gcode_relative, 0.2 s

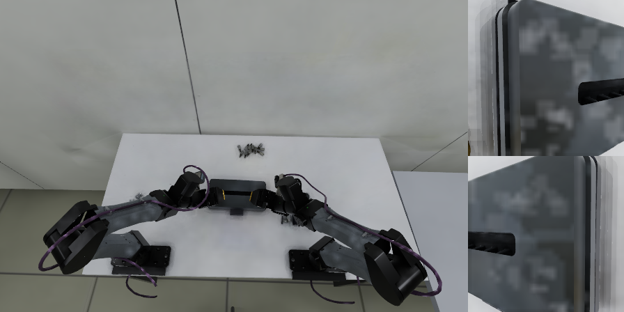R 201 -121 56, 39 55 -74, -2 -80 -60, 93. L 206 78 57, 36 -56 -75, -2 -80 59, 93. Camera -136 -11 947, 51 1 -86, 3 -100 1

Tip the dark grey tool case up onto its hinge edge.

T1 G91 G1 X0.7 Y4.5 Z-1.4
T2 G91 G1 X0.1 Y-4.3 Z-2.2 A0.4 B0.0 C-0.1 S93.0
